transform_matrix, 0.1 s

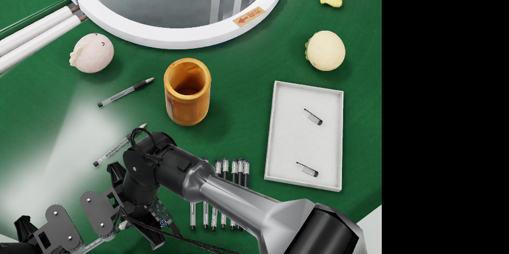R 215 89 68, -16 24 -96, -85 -53 1, 12. L 147 191 69, 21 -31 -93, 82 58 -1, 5. Camera 7 -9 850, 45 -1 -89, 0 -100 2
right matrix: 0.508 -0.846 -0.164 0.215 -0.810 -0.533 0.245 0.089 -0.294 0.008 -0.956 0.068; gripper: 0.012
left matrix: -0.538 0.817 0.208 0.147 0.758 0.577 -0.305 0.191 -0.369 -0.007 -0.929 0.069; gripper: 0.005

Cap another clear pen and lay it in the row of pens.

right matrix: 0.520 -0.838 -0.165 0.212 -0.797 -0.545 0.260 0.094 -0.308 -0.004 -0.951 0.071; gripper: 0.000
left matrix: -0.527 0.824 0.209 0.150 0.763 0.567 -0.310 0.189 -0.374 -0.005 -0.927 0.071; gripper: 0.000
